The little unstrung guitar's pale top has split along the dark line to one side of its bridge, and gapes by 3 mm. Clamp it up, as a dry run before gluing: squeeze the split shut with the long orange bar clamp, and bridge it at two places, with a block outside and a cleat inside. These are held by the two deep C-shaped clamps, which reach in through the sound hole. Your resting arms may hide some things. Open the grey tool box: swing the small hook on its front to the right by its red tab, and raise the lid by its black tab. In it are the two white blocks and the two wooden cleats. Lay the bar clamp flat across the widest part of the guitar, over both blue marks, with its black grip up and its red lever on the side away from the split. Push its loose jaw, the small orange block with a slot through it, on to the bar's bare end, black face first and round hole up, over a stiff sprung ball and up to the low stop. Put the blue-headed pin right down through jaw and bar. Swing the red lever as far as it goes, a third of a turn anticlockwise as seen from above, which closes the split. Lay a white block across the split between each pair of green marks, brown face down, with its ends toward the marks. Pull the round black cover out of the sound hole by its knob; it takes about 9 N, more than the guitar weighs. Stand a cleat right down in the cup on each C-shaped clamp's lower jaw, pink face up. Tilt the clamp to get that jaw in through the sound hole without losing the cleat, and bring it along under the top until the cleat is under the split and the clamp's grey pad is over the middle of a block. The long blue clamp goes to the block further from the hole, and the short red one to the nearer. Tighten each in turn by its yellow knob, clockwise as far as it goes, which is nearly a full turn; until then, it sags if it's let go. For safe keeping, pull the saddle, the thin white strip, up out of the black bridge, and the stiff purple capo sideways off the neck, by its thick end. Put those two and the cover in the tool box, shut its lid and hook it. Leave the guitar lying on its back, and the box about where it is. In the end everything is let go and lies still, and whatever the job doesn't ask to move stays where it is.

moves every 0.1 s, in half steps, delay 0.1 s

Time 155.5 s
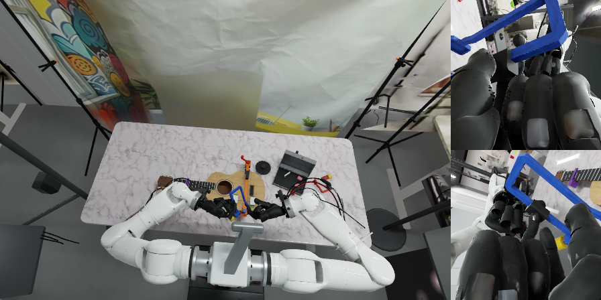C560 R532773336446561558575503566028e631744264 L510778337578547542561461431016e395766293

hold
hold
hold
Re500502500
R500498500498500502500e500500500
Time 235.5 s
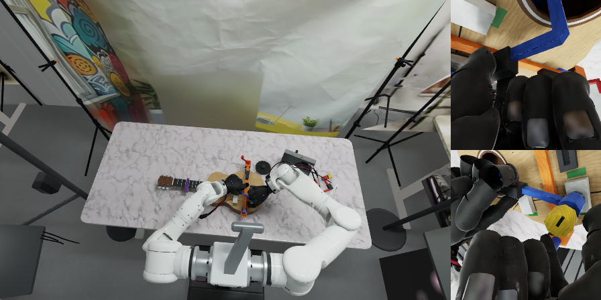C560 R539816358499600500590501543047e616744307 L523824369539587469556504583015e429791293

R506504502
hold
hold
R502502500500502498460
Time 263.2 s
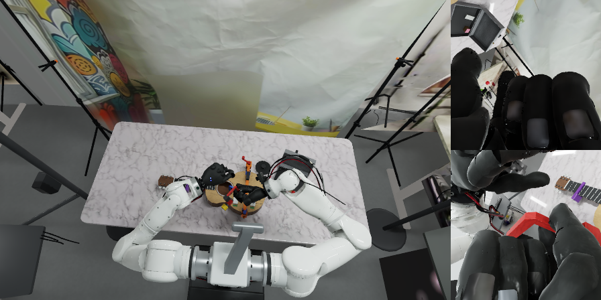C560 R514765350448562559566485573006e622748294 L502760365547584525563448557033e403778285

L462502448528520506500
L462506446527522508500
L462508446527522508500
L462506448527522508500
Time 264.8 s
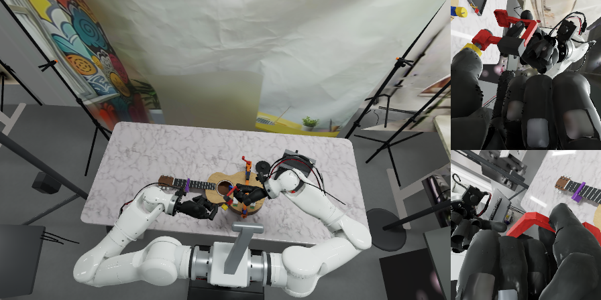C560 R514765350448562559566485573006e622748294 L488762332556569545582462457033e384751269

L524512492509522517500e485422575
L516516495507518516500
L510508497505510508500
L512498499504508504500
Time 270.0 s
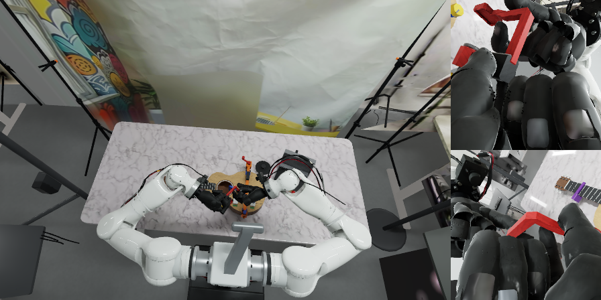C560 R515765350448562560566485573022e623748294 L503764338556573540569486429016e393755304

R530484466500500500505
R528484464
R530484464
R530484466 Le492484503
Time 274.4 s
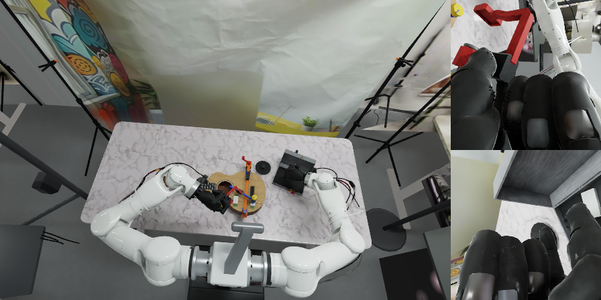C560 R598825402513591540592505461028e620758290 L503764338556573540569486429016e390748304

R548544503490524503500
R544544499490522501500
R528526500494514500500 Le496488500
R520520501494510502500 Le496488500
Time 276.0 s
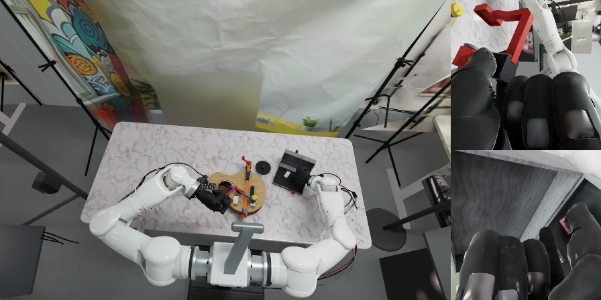C560 R615841402520595524577500436028e614763294 L503764338556573540569486429015e390746305

hold
R498512498
R498522498
R498524496
R500516496
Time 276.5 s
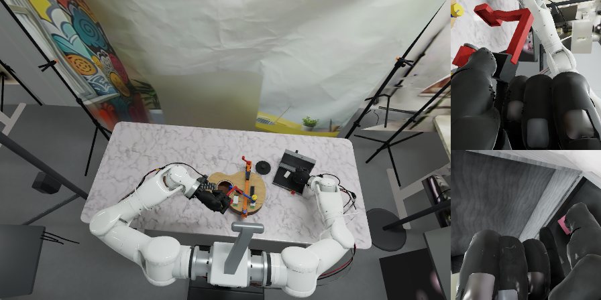C560 R614843402520595525577501436028e613764295 L503764338556573540569486429015e390746305

R500514496500500502500
R500516498
R502516498
R502514498
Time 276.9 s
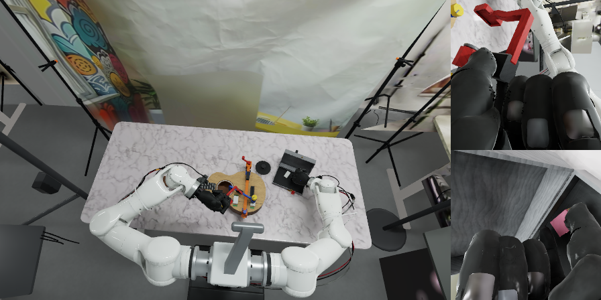C560 R614846402519595525577501436028e612765296 L503764338556573540569486429015e390746305

R502514500
R500512500
R500506500
hold
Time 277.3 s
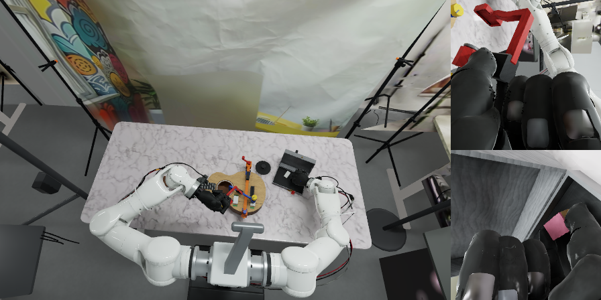C560 R614848402519595524577501436028e610766297 L503764338556573540569486429015e390746305

hold
hold
R500500500500500500470
R500500500500500500470
R500500500500500500479
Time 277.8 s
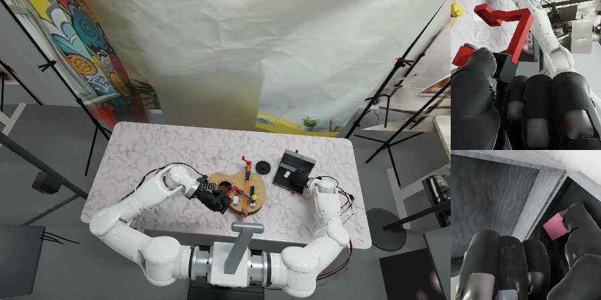C560 R614848402519595524577501436025e611766297 L503764338556573540569486429015e390746305

R500500500500500500479
R500500500500500500479
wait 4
R497488490500506500490
R495476482500512500490
R491482485500524500490
R485492491500532502490
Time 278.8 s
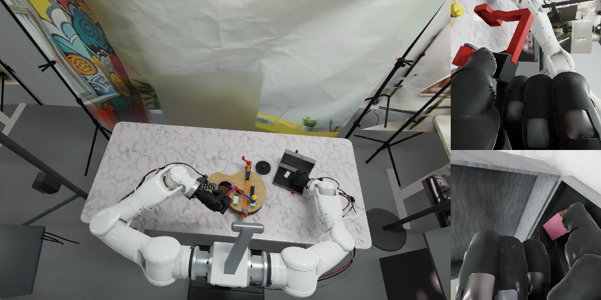C560 R616846400522595523571500430025e614766292 L503764338556573540569486429015e390746305

R485496491500534502490
R493496490500536500490
R493496490500536500490
R491496493500534502490
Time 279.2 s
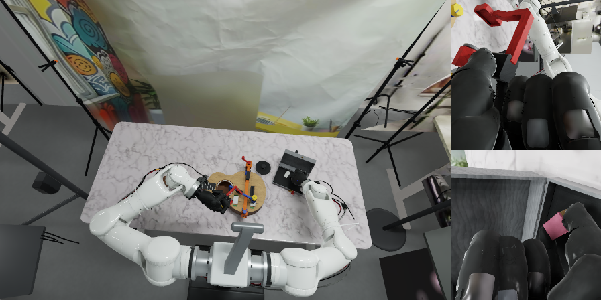C560 R615845398527595516549500413025e615769285 L503764338556573540569486429015e390746305

R492496495500534502490
R494496494500536502490
R493498492500536502490
R493498492500536500490
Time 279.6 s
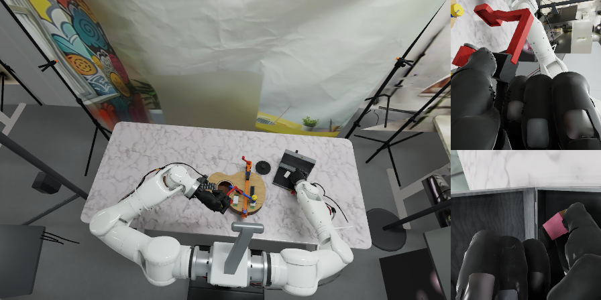C560 R614845397530595508525500403025e612773283 L503764338556573540569486429015e390746305

R495498492500538500490
R496498494500538502490
R498498494500536502490
R498498494502536500490
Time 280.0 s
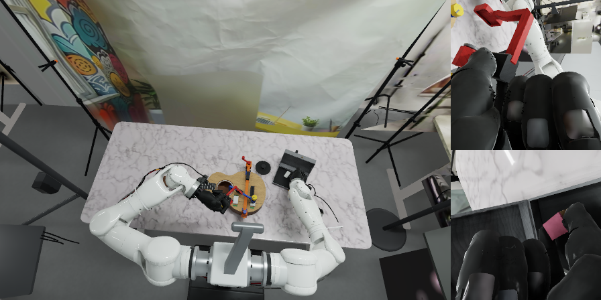C560 R614845395531595499497500400025e606778284 L503764338556573540569486429015e390746305

R500498494502538500490
R499500492500538502490
R502498494500538500490
R504498494500538500490
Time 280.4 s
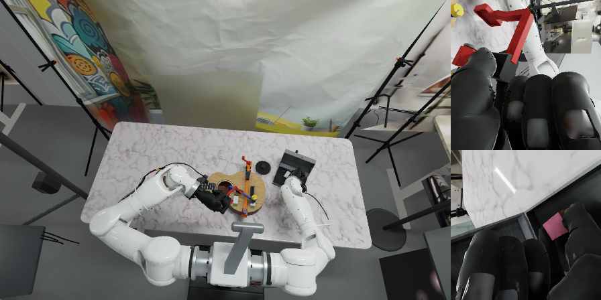C560 R613845393529595492473501404025e600782288 L503764338556573540569486429015e390746305

R504500494500538500490
R504500494500538500490
R502506494498530502490
R504510494498524502490
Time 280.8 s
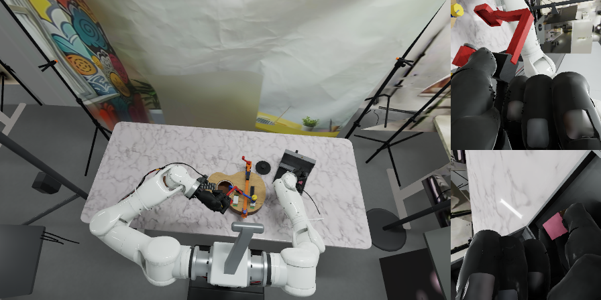C560 R613845392527595485448501415025e591783295 L503764338556573540569486429015e390746305

R506512496500514500490
R502514498
R504516498
R502510498
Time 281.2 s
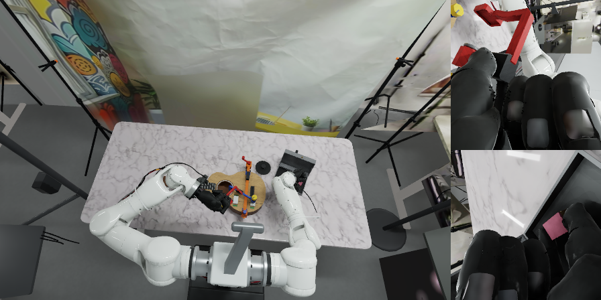C560 R614848392524595482439500421025e588783298 L503764338556573540569486429015e390746305

R502504498
hold
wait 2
R500500500500500500516
R500500500500500500516
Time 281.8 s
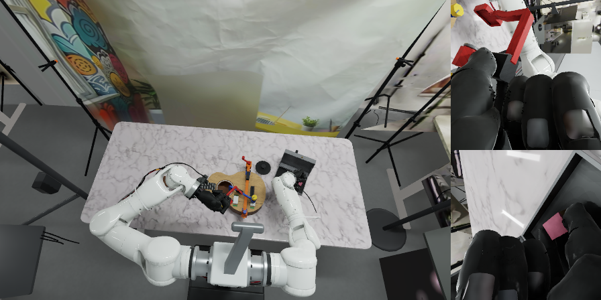C560 R614848392524595482439500421025e587783298 L503764338556573540569486429015e390746305

R500500500500500500512
hold
hold
hold
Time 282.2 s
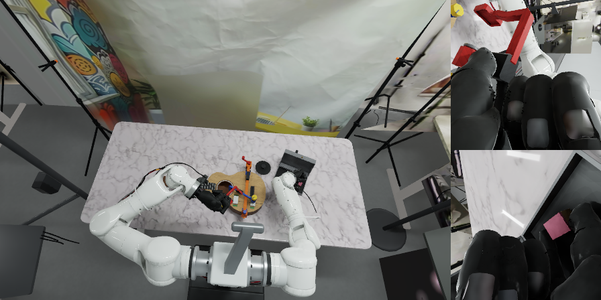C560 R614848392524595482439501421033e588783298 L503764338556573540569486429015e390746305

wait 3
R500498500507502512500
R500496498516506525500
R504490498520504529500
R502490500522500529500
R502492500522500527500
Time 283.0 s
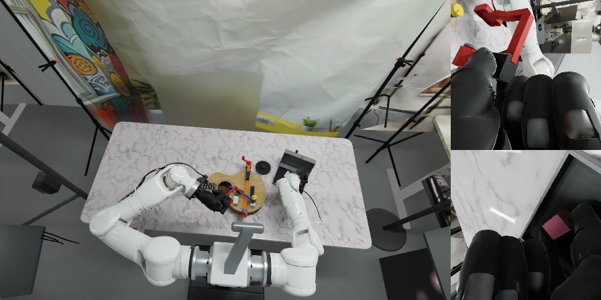C560 R614848391507599492438498422033e591785292 L503764338556573540569486429015e390746305

R504494498522500527500
R502494498522498529500
R504496498522498527500
R504496498522498527500
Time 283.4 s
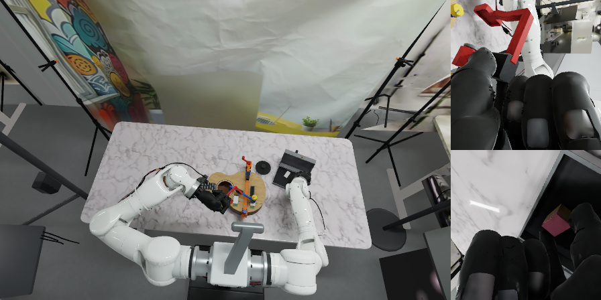C560 R614847391489599507438498421033e594786284 L503764338556573540569486429015e390746305

R504498498520498529500
R506498498520500529500
R506498498522500527500
R506500496522498527500
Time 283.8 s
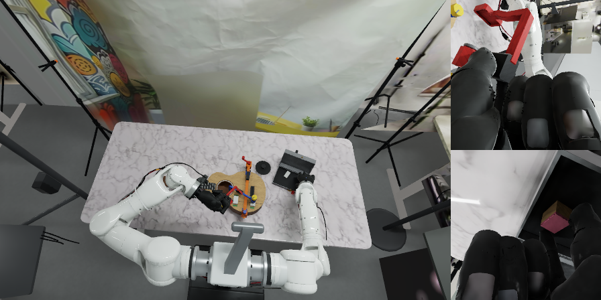C560 R613847392466591524440498420033e596787276 L503764338556573540569486429015e390746305

R506502496520498527500
R506504496518500527500
R504504496520500529500
R504504496520498529500
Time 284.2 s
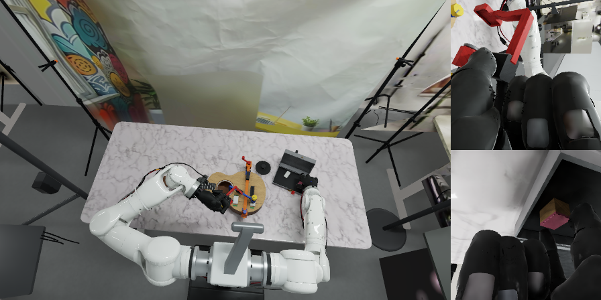C560 R613846392448577537442499419033e595788272 L503764338556573540569486429015e390746305

R506506494520500529500
R506506496520500529500
R506508496520500529500
R506504498520500527500
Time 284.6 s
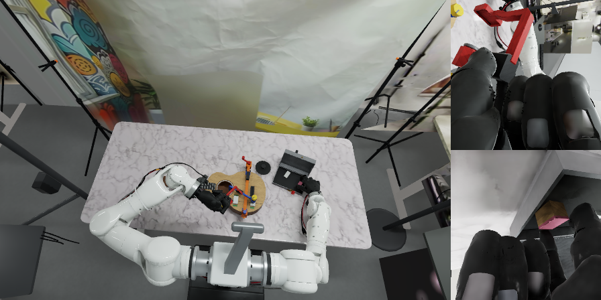C560 R613847391433558547443500418033e595789272 L503764338556573540569486429015e390746305

R504504498520498529500
R504504498511500517500
R506506498
hold
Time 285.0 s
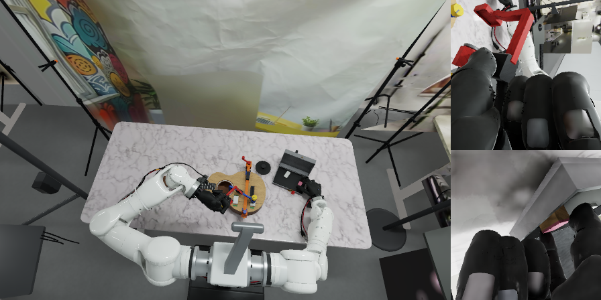C560 R614848391425542551444500417033e594789274 L503764338556573540569486429015e390746305

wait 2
R502504502
R504508504
R502512502498502500500
R500508502
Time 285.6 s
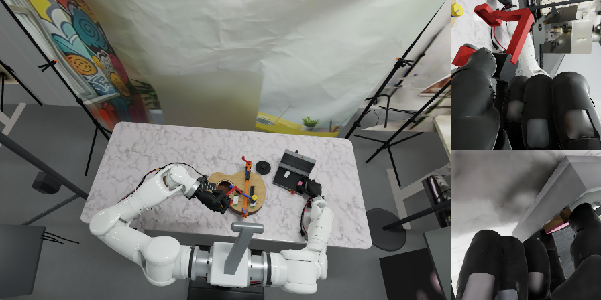C560 R615848391426542552443500418033e594788276 L503764338556573540569486429015e390746305

hold
hold
hold
R498500498500498500465
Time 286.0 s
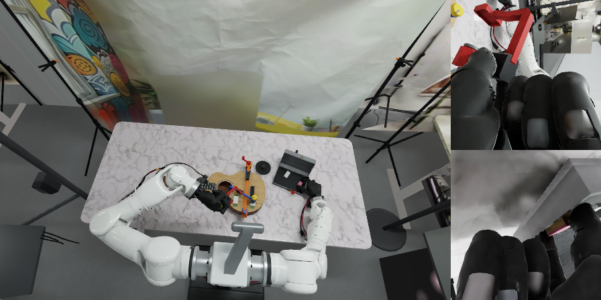C560 R615849392426542553442500419033e594788276 L503764338556573540569486429015e390746305

R498500500500498500465
R500502500500500498480
R500500498500500498480
R500500498500500500480
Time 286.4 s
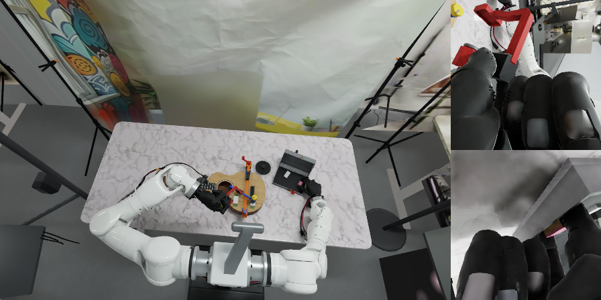C560 R615849392426542552442500418024e594788276 L503764338556573540569486429015e390746305

hold
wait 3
R500478500 L511506507486490497490
R500456500 L519514515474482494490
R494440496502498500490 L521520517468480494490
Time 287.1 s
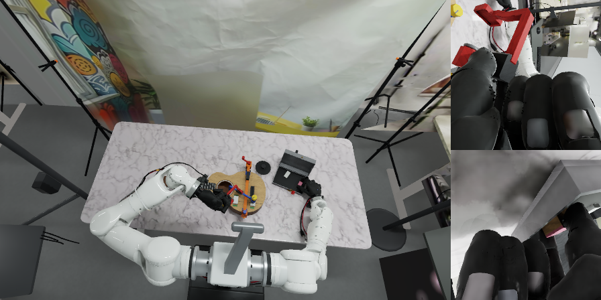C560 R614847391426542552442499418024e594789274 L504764340555574538572481433015e390747305

R483436493502496500490 L521520515468480496490
R469444482502492500490 L521518513472482496490
R456446475504488500490 L519516511476484496490
R458456473502490500490 L515514509480486497490
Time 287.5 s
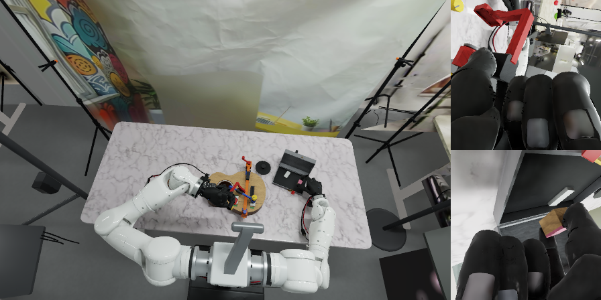C560 R611837389424542549445499416024e595789267 L508767343553579530579467448015e392751305

R458456473502490500490 L515512509480486497490
R454454471504488500490 L517512509478486496490
R454456471504488502490 L517512509478486496490
R454456469502490502490 L515514511478486496490
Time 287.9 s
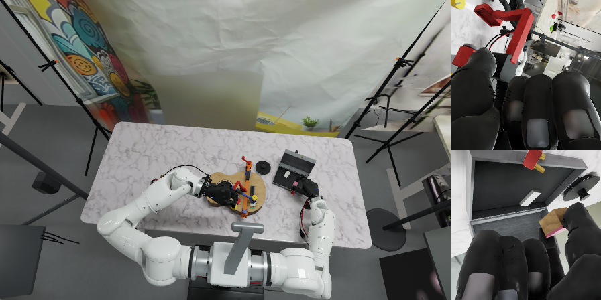C560 R600828382419540543453499412024e595789257 L511770345553582523583456465015e394755305

R452456469502490500490 L517512511480486495490
R452454471502488500490 L517512509480486497490
R452454471502488500490 L517512509478488498490
R452454469502488500490 L517512511478488496490
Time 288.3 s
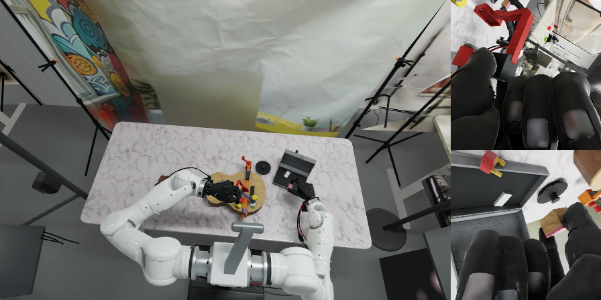C560 R590820375415539536461499408024e594787249 L514772348553584515585450481015e395758304

R452456469502488502490 L515512511480486495490
R454456469502488502490 L515512509480486495490
R452456469502488502490 L517510509480486495490
R452456469502490500490 L517510509480486497490
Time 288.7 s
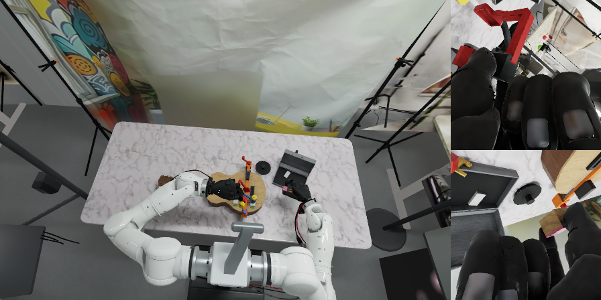C560 R580812369412538528469499405024e595785243 L517775350554584508584446498015e397762304

R448458473502490500490 L519512511476484496490
R442460476502490502490 L521514515472482494490
R461474485502494502490 L515510509482488495490
R460490499 L517510509482486497490
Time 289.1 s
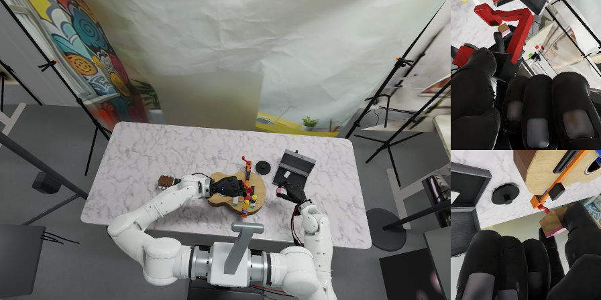C560 R570804363410537523475500403024e594784239 L521777353556583500582445517015e400765303

R453498509 L521512515472480496490
R464494508 L525514512469480492490e525536490
R488492505 L525516514469480492490e527536490
R500494504 L525516514468478494490
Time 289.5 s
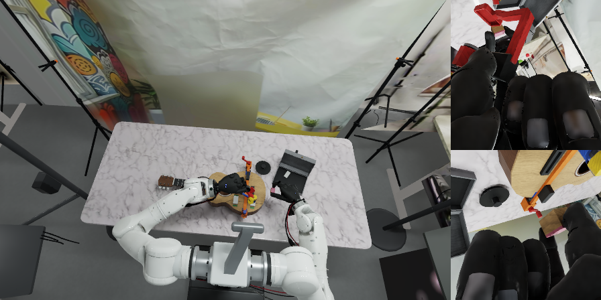C560 R564804364410537522476499403024e593785239 L525780356559580492576448539015e403770302

R500496502 L523516516470480494490
R500496502 L525514514470480494490
L523516516468478494490
L525514514470480494490
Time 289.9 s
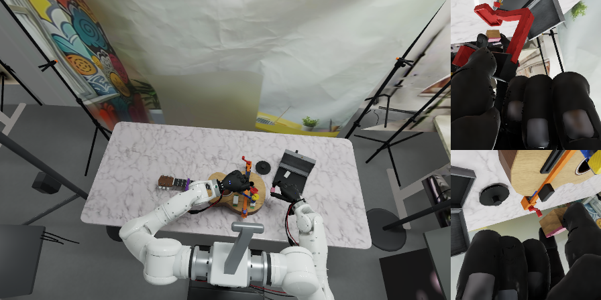C560 R564804364410537522476500403024e593785239 L529783360564575484566457562015e408776302

L525516514470480494490
L525514514469478492490
L523516514470478494490
L523516514468480494490
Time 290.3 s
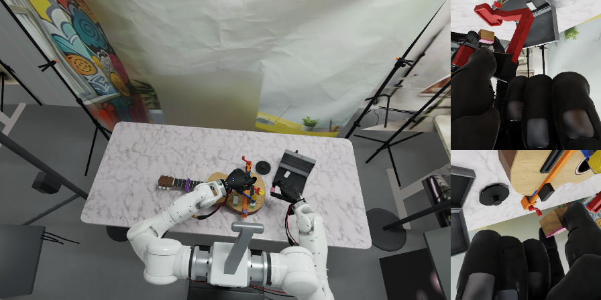C560 R564804364410537522476500403024e593785239 L533786363569569479555469578015e414780301

L525514516468480494490
L517508511482488495490
L515506507486490495490
L515508511482486495490
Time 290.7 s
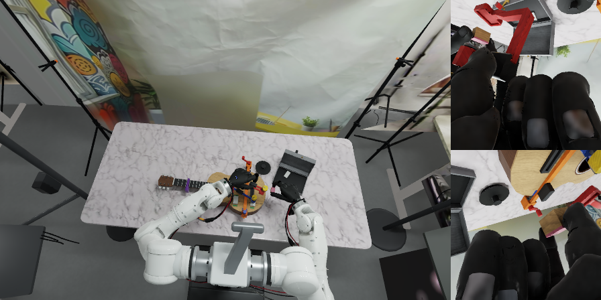C560 R564804364410537522476500403024e593785239 L537789366575561475542485589015e421785301

L517508509482486495490
L508504503490492499490
L508504503490494499490
L510504505488492497490
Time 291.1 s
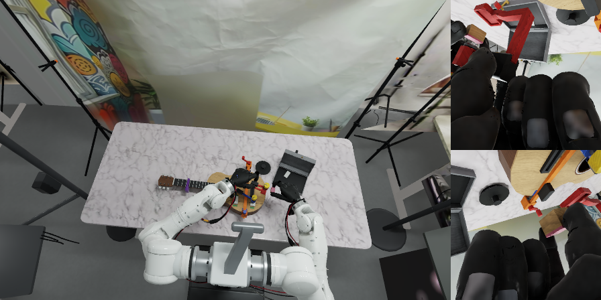C560 R564804364410537522476500403024e593785239 L539791368578558475535494594015e425787300

L513504507486492497490
L513506507486492497490
L511504507490492497490e526512492
L506500504494496498490e515510491
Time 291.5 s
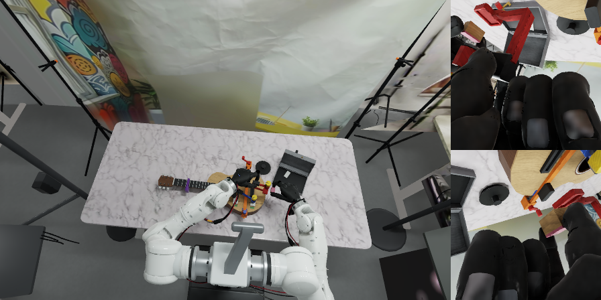C560 R564804364410537522476500403024e593785239 L541792369580554474530502596015e428788300

hold
hold
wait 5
R492500501498500498490
R484502503496502498490
